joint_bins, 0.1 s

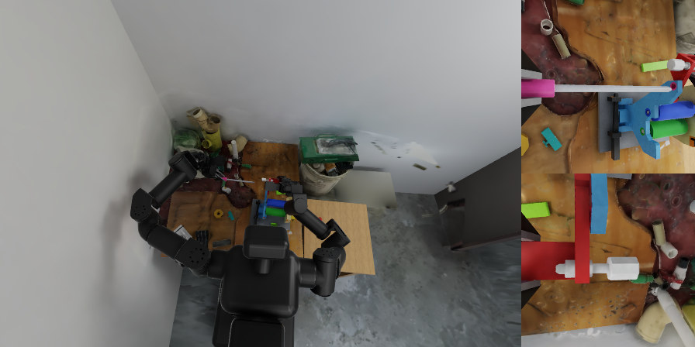R joints -34 -27 49 -116 50 52 69, 507 -63 216, 55 28 -79, 82 -2 57, 35. L joints -85 67 -84 -97 29 23 -73, 469 263 287, -2 -50 -87, -100 4 0, 17. Camera -85 14 1424, 47 2 -88, 9 -100 2

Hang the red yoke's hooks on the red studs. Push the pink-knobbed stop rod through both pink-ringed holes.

128 128 128 128 128 128 128 43 128 128 128 128 128 128 128 2
